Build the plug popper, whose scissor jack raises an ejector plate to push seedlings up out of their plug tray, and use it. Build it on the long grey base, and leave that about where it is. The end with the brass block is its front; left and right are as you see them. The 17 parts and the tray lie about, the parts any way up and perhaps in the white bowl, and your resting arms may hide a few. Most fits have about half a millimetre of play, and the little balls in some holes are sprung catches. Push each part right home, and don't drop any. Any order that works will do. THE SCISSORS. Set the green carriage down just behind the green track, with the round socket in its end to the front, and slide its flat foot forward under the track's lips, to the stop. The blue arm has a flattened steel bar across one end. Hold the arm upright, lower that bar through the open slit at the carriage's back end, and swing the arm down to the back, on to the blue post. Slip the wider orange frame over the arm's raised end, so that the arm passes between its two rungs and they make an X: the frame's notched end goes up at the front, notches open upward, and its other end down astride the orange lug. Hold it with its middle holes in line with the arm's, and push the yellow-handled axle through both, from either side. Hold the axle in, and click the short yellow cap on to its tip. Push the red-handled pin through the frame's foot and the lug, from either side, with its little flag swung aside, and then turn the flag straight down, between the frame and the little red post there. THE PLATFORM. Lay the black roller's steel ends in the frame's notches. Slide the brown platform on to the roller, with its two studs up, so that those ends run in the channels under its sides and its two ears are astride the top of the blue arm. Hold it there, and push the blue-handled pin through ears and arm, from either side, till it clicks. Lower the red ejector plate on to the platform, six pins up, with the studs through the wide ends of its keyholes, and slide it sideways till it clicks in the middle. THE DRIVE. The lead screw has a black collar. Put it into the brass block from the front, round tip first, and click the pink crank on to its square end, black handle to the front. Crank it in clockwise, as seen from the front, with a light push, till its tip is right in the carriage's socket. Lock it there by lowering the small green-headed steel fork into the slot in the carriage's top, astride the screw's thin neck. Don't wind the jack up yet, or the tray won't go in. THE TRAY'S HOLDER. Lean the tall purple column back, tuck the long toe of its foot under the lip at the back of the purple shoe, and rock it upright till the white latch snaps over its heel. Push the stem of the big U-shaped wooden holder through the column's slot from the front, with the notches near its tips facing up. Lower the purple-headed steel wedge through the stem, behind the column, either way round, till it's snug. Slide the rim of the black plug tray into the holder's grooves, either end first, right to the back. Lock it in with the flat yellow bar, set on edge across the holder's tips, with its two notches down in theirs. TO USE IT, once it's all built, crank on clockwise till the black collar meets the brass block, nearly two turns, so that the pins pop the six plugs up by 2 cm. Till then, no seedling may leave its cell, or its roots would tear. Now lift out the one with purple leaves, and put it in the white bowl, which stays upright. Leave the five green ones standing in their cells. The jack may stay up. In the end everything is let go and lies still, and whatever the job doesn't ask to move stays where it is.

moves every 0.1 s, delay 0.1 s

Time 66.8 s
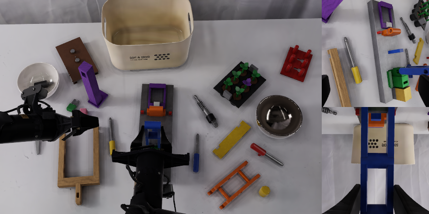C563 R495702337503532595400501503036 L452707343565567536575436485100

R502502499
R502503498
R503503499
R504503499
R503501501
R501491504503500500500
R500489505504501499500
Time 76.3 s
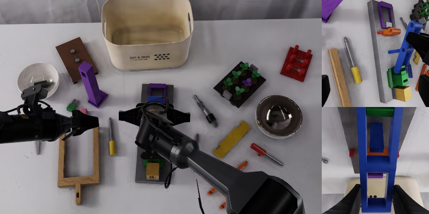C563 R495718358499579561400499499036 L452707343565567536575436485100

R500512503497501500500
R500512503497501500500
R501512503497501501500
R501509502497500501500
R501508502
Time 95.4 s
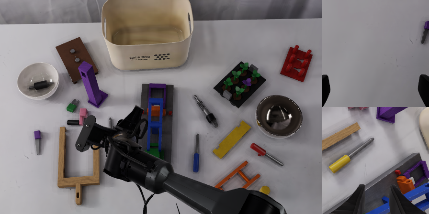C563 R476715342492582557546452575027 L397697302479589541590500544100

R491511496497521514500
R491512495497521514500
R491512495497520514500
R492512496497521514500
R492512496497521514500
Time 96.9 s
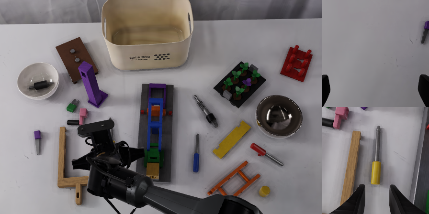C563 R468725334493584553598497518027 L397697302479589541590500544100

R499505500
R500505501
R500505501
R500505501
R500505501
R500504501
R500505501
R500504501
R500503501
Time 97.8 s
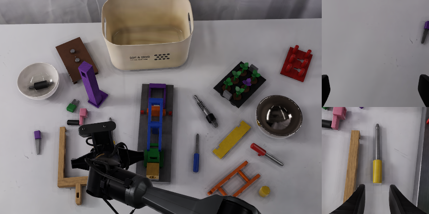C563 R468726334493585553599499514027 L397697302479589541590500544100

R500503501
R500503501
R500503501
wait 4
R500510506
R499519510
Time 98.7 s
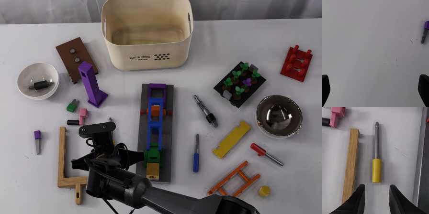C563 R468727334494585552599498514027 L397697302479589541590500544100

R499523513
R498520512
R497515511
R497510510502500502500
R497508509502500502500
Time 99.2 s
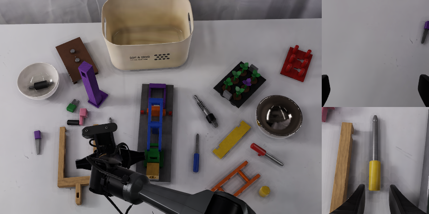C563 R469736337496586551599496515027 L397697302479589541590500544100

R497507508502500502500
R497506507
R497506507
R497506507
R497504507
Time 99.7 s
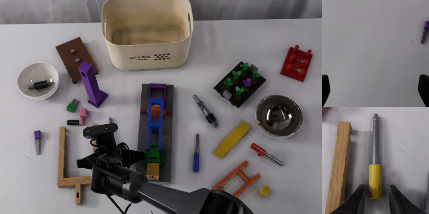C563 R468740338495585552599496515027 L397697302479589541590500544100

R497501505
R498499504
R498498504
R498498503
R498498503
R498498503
R498498503
R498498503
R498498503
R498498502
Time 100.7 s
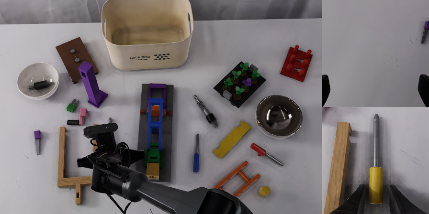C563 R468741339495585552599497515027 L397697302479589541590500544100

R499499502
hold
R500499501500500500473
R500499500500500500473
R500500500500500500486
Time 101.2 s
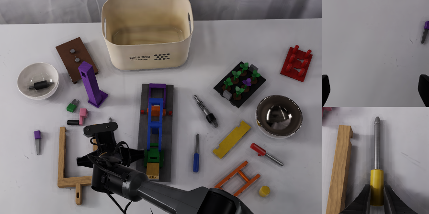C563 R468741340494585553599498515014 L397697302479589541590500544100

R500500500500500500487
R500500500500500500487
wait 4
R500482498499499500490
R501464496499498500490
R503463488495491499490
R506469480492485499490
R508481473490480498490
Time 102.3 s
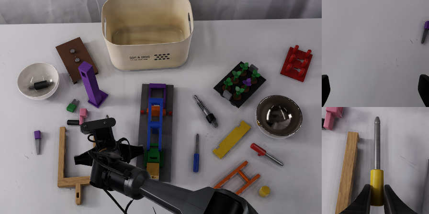C563 R467733339491586551598498520014 L397697302479589541590500544100

R509489469489477499490
R507490468490476501490
R505488468492476503490
R504486468494476504490
R504486467495475505490
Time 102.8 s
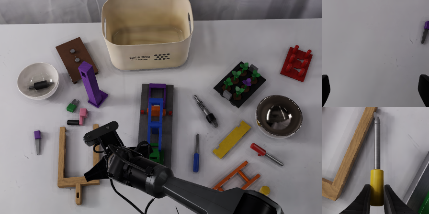C563 R472728327480592534587501548014 L397697302479589541590500544100

R506487468496475507490
R507488468497475508490
R509491469499476508490
R510493469501476509490
R513497470503476509490
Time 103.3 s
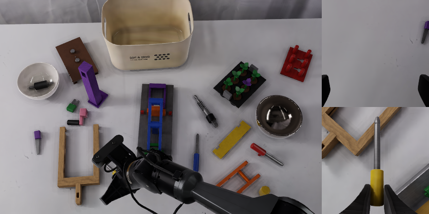C563 R476725315465592519566510575014 L397697302479589541590500544100

R516500472505476509490
R522507476507478507490
R526511479509481506490
R524512484509486504490
R522510489508490502490
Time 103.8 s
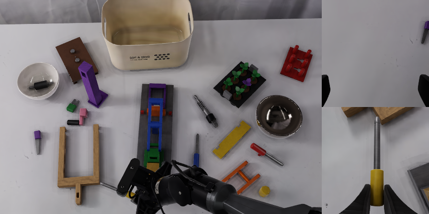C563 R486728304453587510538510592014 L397697302479589541590500544100

R519508493507493501490
R517507496505496501490
R514506496504497500490
R511504497504498500490
R509503497503498500490
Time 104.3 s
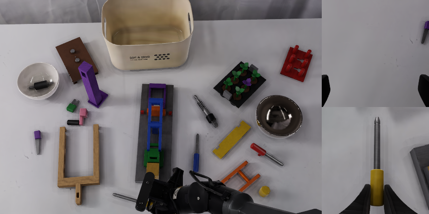C563 R493733302451587512529503596014 L397697302479589541590500544100

R508502498503499500490
R508502497502499500490
R508502497
R508503497502499501490
R506501498
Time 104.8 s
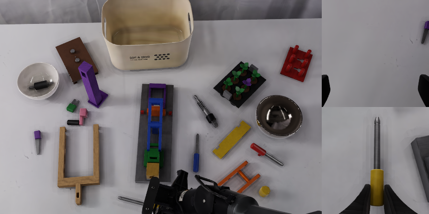C563 R497734301452587513526500597014 L397697302479589541590500544100

R503499499
R501498499
R501498499
R501498499
R501498499
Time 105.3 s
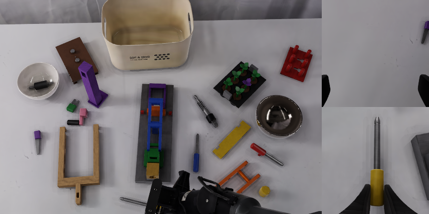C563 R497735301451586514525498597014 L397697302479589541590500544100

R501498499
R501499499
R501498498
R501498499
R501499499
R501499498
R501499498
R501499498
R501503499
R501507499501501501490
R501509499
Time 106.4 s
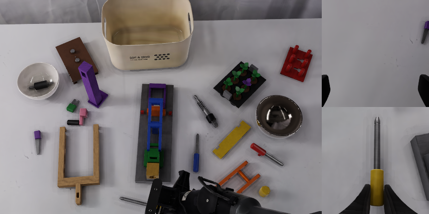C563 R497735301451586515525498597014 L397697302479589541590500544100

R502512498
R502512497500502500490
R501512497
R501512497498501500490
R501509496
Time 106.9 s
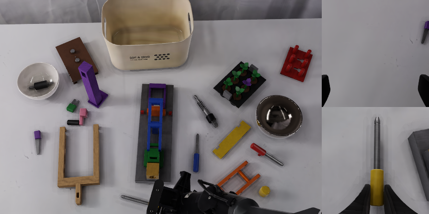C563 R498738302450585518527496596014 L397697302479589541590500544100

R501506494
R501504494
R500503494
R500503494
R501503494
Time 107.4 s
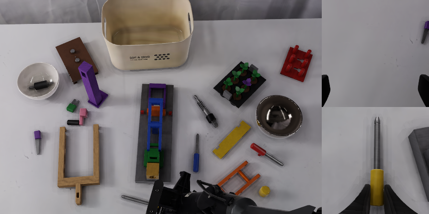C563 R498739303451585518527496596014 L397697302479589541590500544100

R500503494
R500503494
R501503494
R501503494
R500503494
R500503494
R500503494
R500503494
R500503494
R499502493
R499502493
R500502494
R500502495
R500501495
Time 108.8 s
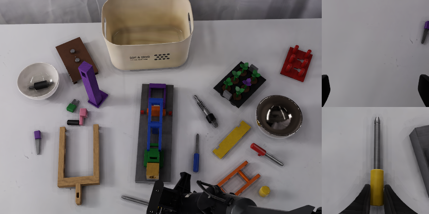C563 R498740302451585517527496596014 L397697302479589541590500544100

R500501495
R500501495
R500501495
R500501495
R500501495
R500501495
R500501495
R499501495
R499501495
R500501495499499501514
R500501495498499500512
R499501495499499500509
R499501495
R499501495
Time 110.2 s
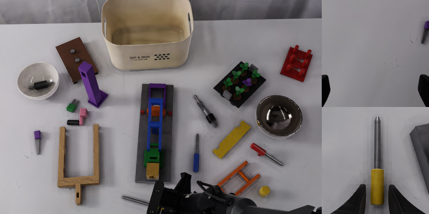C563 R498740302451586517528496596025 L397697302479589541590500544100

R499501496
R499501496
R499501496
R499501496
R499501496
R499501496
R499501496
R499501496
R499501496
R500501497
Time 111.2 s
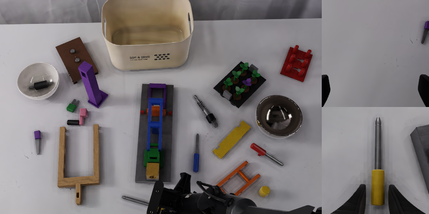C563 R498740302451585517527496596025 L397697302479589541590500544100

R500501497
R501501497
R500501498
R501501498
R500500498
R500500498
R500500498
R500500498
R500500498
R500499499501499507500
R500498499500499505500
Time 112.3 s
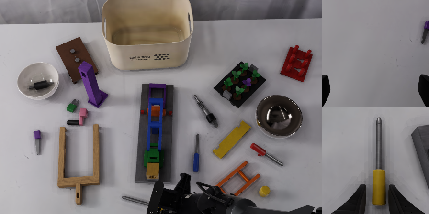C563 R498740301451585517527497596025 L397697302479589541590500544100

R500498499500499504500
hold
hold
hold
hold
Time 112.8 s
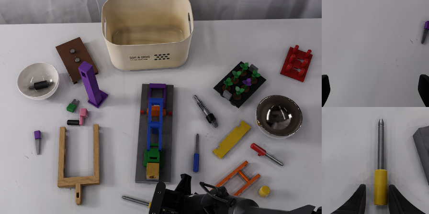C563 R498740301448584516526498596025 L397697302479589541590500544100

hold
hold
hold
hold
R499499500500500500475
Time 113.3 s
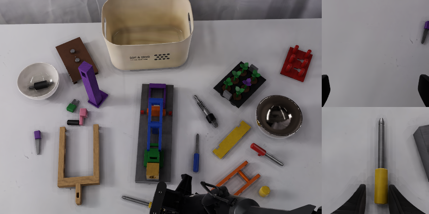C563 R498740301447584516527499596025 L397697302479589541590500544100

R499499500500500500475
R499499500500500500486
R499499500501500500487
R499499501501500500487
hold
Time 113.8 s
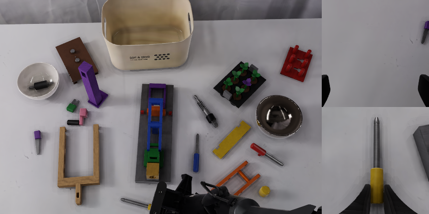C563 R498740301447584516527499596014 L397697302479589541590500544100

hold
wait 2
R500500500501499500514
R500500500501500500512
R500500500500500500509
hold
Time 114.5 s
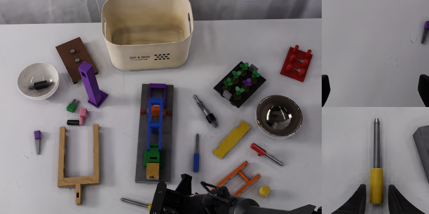C563 R498740301447583516527499596025 L397697302479589541590500544100

hold
hold
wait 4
R510487503503501499500
R521474506505503497500
R532480516509507493500
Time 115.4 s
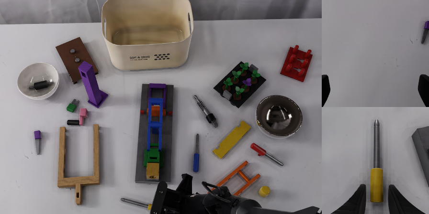C563 R499737301447583517527498596025 L397697302479589541590500544100

R538493525512510489500
R532503524511509490500
R531503528512510491500
R531501532514510492500
R526500528513509494500
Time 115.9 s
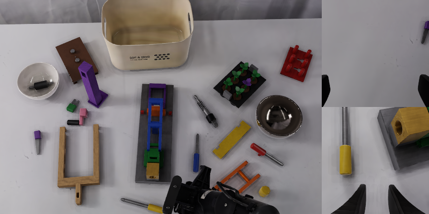C563 R510734308458585532534482592025 L397697302479589541590500544100

R524496531516508496500
R523494533518508497500
R517493528516506499500
R507490526517502505500
R500488524518500509500
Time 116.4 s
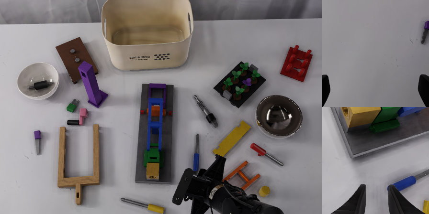C563 R518733319466578552541463583025 L397697302479589541590500544100

R489489516515496515500
R479489506512492518500
R472493493505488520500
R470496483499487520500
R471500475494486519500
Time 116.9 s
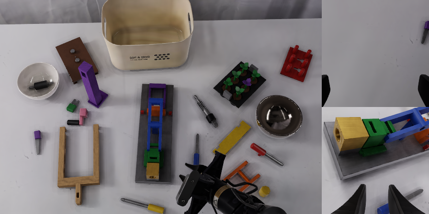C563 R513730322447562559542459581025 L397697302479589541590500544100

R473502470491486518500
R477504468488487516500
R481504470488489514500
R486504474489492511500
R491502484493495508500
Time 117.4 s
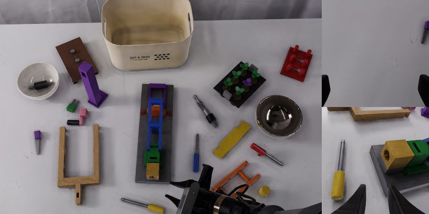C563 R504731310427556539534479592025 L397697302479589541590500544100

R494503487494497506500
R496504489494497505500
R496505488493497504500
R497505489494497504500
R497504490495498503500
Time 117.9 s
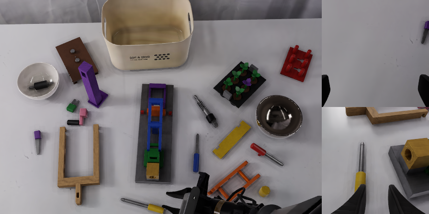C563 R503733304422555530530490595025 L397697302479589541590500544100

R497504491495498503500
R497504491495498503500
R497504491495498504500
R497502494497499503500
R498500497498499503500
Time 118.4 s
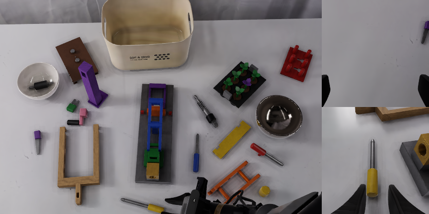C563 R502735301421556525527496596025 L397697302479589541590500544100

R499499498
R499499499
hold
hold
R495503501
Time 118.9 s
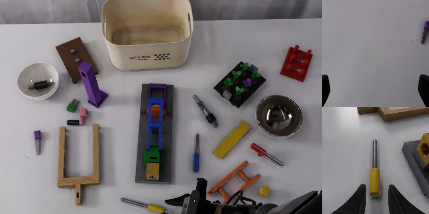C563 R502735300420555524527497596025 L397697302479589541590500544100

R492506501
R491507502
R490505504
R490504506
R490503506
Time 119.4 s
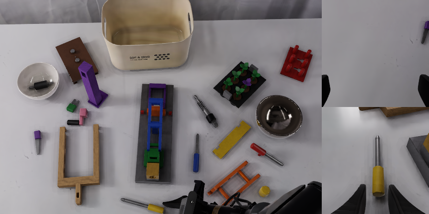C563 R500738300420556522527499596025 L397697302479589541590500544100

R490503506
R492502505
R494500504
R496498504
R496498503
